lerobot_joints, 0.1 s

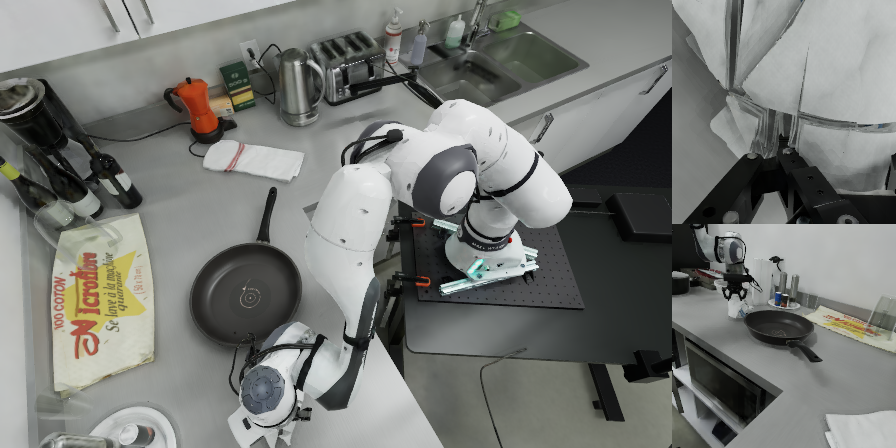R joints 21 49 22 -100 -31 144 -24, 484 439 271, 1 0 -100, -100 8 -1, 45. Camera 359 527 1218, 3 -56 -83, -100 -5 0
{"j1.pos": 20.6, "j2.pos": 48.8, "j3.pos": 22.5, "j4.pos": -100.0, "j5.pos": -31.0, "j6.pos": 143.9, "j7.pos": -24.4, "grip.pos": 53}

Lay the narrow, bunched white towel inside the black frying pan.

{"j1.pos": 19.2, "j2.pos": 46.6, "j3.pos": 23.5, "j4.pos": -102.2, "j5.pos": -29.5, "j6.pos": 143.0, "j7.pos": -25.7, "grip.pos": 6}
